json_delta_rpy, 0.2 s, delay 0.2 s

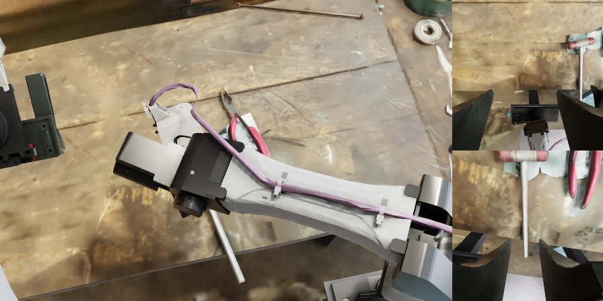R 209 60 144, 40 7 -92, 21 -98 2, 39. L 273 274 307, 48 -1 -88, -1 -100 1, 87. Camera 3 10 856, 36 0 -93, -18 -98 -7

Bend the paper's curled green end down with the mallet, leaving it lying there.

{"right": {"position": {"x": -0.1, "y": 0.1, "z": 1.4}, "rotation": {"roll": 0.2, "pitch": -0.2, "yaw": -0.1}}}
